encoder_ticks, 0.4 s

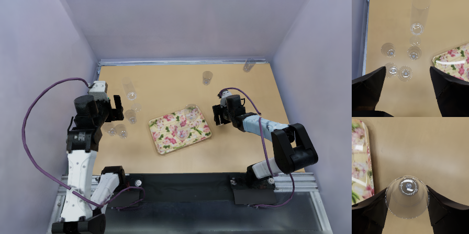R joints 18 83 37 1 0 0, 327 -197 53, 65 22 -73, 31 -95 0, 61. L joints 2 43 56 -41 3 2, 256 308 278, 88 -2 -48, -2 -100 0, 82. Camera -160 35 948, 48 1 -88, -1 -100 -1
2251,2996,2464,2057,2047,2046,61,2066,2540,2690,1584,2079,2072,82

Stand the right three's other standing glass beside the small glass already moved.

2227,2993,2588,1901,2035,2036,20,2066,2540,2690,1584,2079,2072,82
